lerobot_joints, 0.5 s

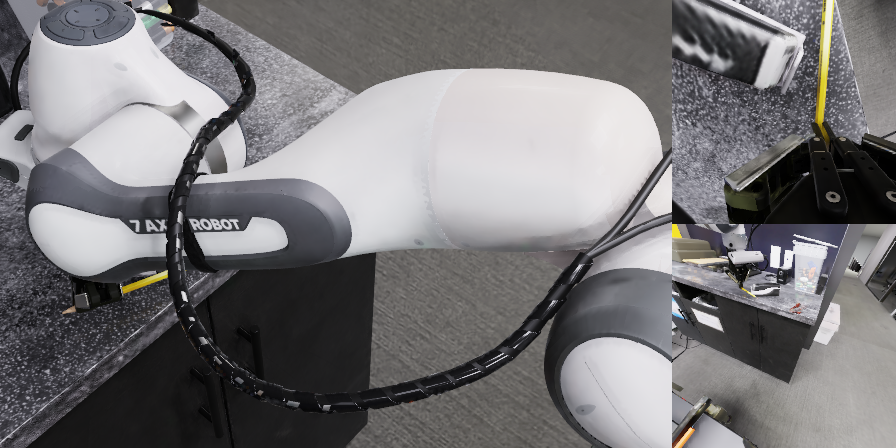R joints 0 62 17 -54 -9 123 -59, 814 156 34, 13 14 -98, -94 33 -8, 6. Camera 242 389 800, 45 -47 -76, -72 -69 0
{"j1.pos": -0.2, "j2.pos": 61.8, "j3.pos": 17.3, "j4.pos": -53.6, "j5.pos": -9.5, "j6.pos": 123.1, "j7.pos": -58.7, "grip.pos": 7}

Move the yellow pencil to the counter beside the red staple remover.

{"j1.pos": -0.8, "j2.pos": 55.3, "j3.pos": 18.0, "j4.pos": -54.6, "j5.pos": -8.6, "j6.pos": 116.4, "j7.pos": -57.9, "grip.pos": 0}
